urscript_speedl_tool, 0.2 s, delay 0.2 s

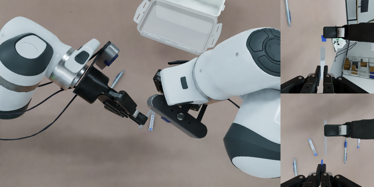R 67 625 292, -32 92 24, -80 -40 44, 3. L 8 634 234, 80 40 -44, 32 -92 -24, 10. Camera 799, 1 90 43, 100 -1 0

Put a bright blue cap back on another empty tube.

speedl(in_tool([-0.001, 0.002, 0.000, 0.00, 0.00, 0.00]), a=5) # right
rq_move(255) # right
speedl(in_tool([0.000, 0.000, 0.000, 0.00, 0.00, 0.00]), a=5) # left
rq_move(230) # left
